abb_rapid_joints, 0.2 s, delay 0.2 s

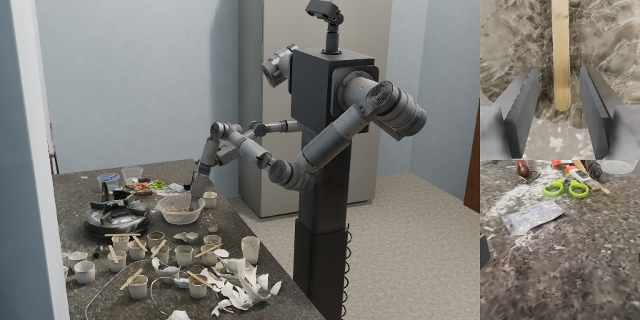R joints 60 -73 -78 -118 29 25 -7, 359 -413 73, 91 2 -42, 0 -100 -3, 80. L joints -126 -114 163 -66 -13 89 -56, 493 -68 54, 29 -10 -95, -34 -94 -1, 22. Camera 945 1676 887, -32 -88 -34, -94 34 0
T_ROB_R: MoveAbsJ [60.2,-72.9,-77.6,-117.9,28.6,25.3,-6.6], vmax, fine, tool0;
T_ROB_R: g_MoveTo 80.0;
T_ROB_L: MoveAbsJ [-126.4,-114.2,162.8,-66.5,-13.2,89.4,-56.0], vmax, fine, tool0;
T_ROB_L: g_MoveTo 22.0;

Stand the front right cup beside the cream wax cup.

T_ROB_L: MoveAbsJ [-129.4,-108.7,160.2,-80.2,-18.1,97.0,-49.3], vmax, fine, tool0;
T_ROB_L: g_MoveTo 23.4;
